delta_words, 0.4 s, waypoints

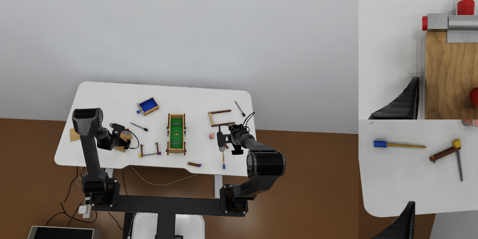R 310 1010 405, 15 96 22, -7 -21 97, 96. L -318 1175 467, 12 93 35, 95 0 -33, 97. Camera 1200, 2 89 46, 100 -2 0

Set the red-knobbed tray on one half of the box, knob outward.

R tipaway 0 open 1 L away 2 tipaway 0 close 5
